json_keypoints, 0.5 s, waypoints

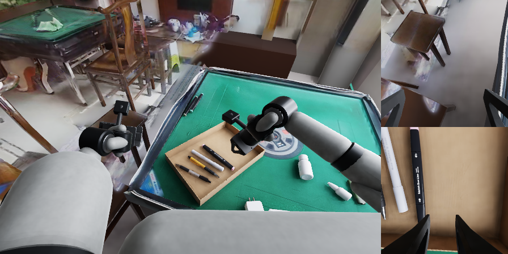R 473 -92 77, 27 23 -94, 66 -75 0, 28. L 519 311 104, 74 14 -66, 1 -98 -20, 89. Base. Camera 59 57 605, 70 2 -72, 2 -100 -1
{"right": {"points": [440.5, -120.1, 188.8, 456.6, -74.1, 76.5, 488.4, -110.1, 76.7]}, "left": {"points": [429.8, 294.4, 182.8, 519.4, 257.7, 93.3, 518.1, 364.8, 114.8]}, "base": [0.0, 0.0, 0.000]}

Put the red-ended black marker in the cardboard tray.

{"right": {"points": [412.7, -233.0, 189.9, 433.5, -189.2, 77.4, 462.0, -229.0, 77.8]}, "left": {"points": [429.7, 294.2, 182.7, 519.4, 257.4, 93.3, 518.1, 364.6, 114.8]}, "base": [-0.1, -0.1, 0.000]}
